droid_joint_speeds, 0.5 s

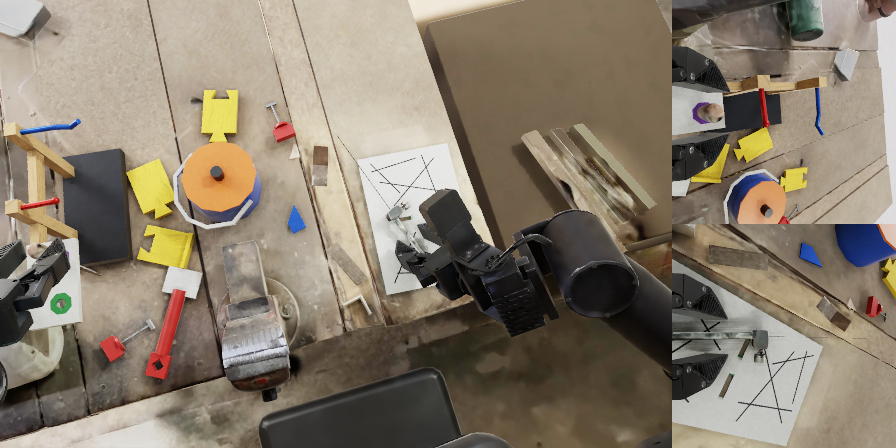R joints -5 -45 15 -135 -98 68 -60, 362 -153 28, 51 20 -84, 37 -93 1, 37. L joints -86 98 -76 -129 116 48 31, 441 343 199, 64 -13 -76, -20 -98 0, 44. Camera 206 16 890, 24 -6 -97, -26 -97 0

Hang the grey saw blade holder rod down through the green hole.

[-0.01, -0.03, 0.04, 0.00, 0.04, -0.05, 0.04, 1.00, 0.00, 0.00, 0.00, 0.00, 0.00, 0.00, 0.00, 0.56]
